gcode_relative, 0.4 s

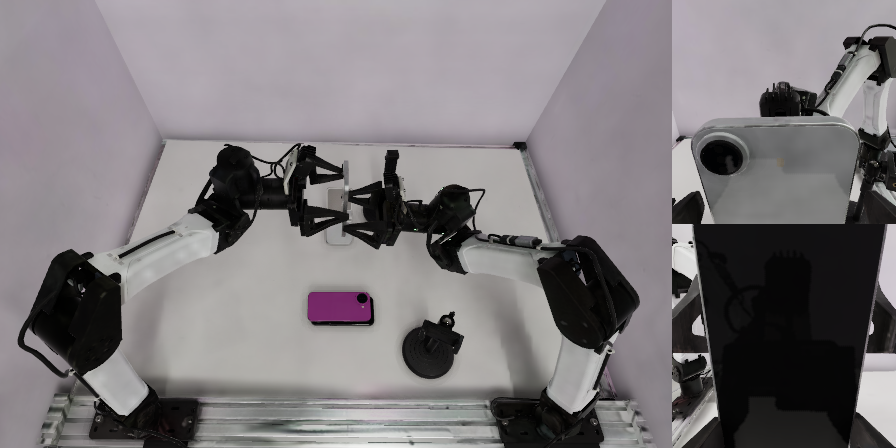R 325 3 279, -1 99 14, 100 1 -3, 71. L 325 19 334, 0 -100 2, -100 0 2, 94. Camera -103 34 888, 55 -1 -84, 0 -100 1

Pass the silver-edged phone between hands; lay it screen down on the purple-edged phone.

T1 G91 G1 X-0.7 Y0.1 Z0.4 A0.0 B0.0 C0.0 S57.6
T2 G91 G1 X-0.1 Y-0.1 Z-0.4 A0.1 B-0.3 C-0.2 S94.4
